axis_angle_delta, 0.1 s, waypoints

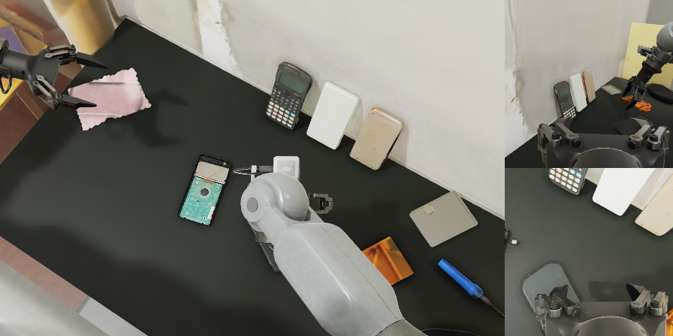R 476 -168 84, 37 -1 -93, 46 -87 19, 89. L 423 257 253, 39 -88 -28, -90 -43 9, 89. Camera 139 -261 1117, 32 20 -93, 53 -85 0

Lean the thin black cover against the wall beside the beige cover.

right position: -2.3 1.2 -1.1; rotation: -0.26 0.57 0.78 11.0; gripper: 8.9
left position: 0.0 0.0 0.1; rotation: -0.18 0.09 -0.98 0.1; gripper: 8.9
